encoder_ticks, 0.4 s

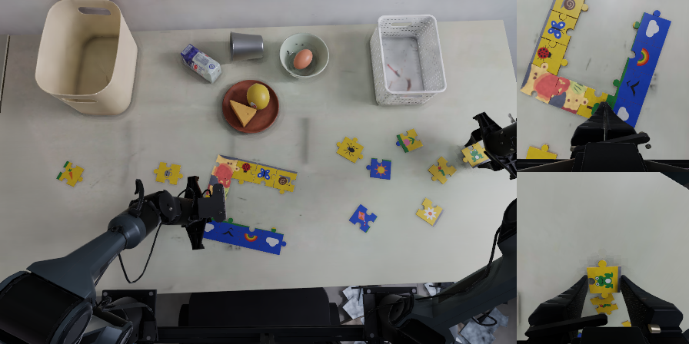R joints -33 130 -98 -1 65 36, 366 -545 35, -2 0 -100, -93 -37 2, 53. L joints -25 103 -38 -43 27 98, 228 119 15, 4 -35 -94, -100 -9 -1, 0. Camera 156 7 834, 21 -1 -98, -1 -100 0
1676,3523,936,2037,2784,2456,53,1761,3216,1618,1554,2356,3159,0

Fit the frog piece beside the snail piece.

1677,3510,938,2046,2776,2453,51,1761,3224,1617,1569,2361,3148,0
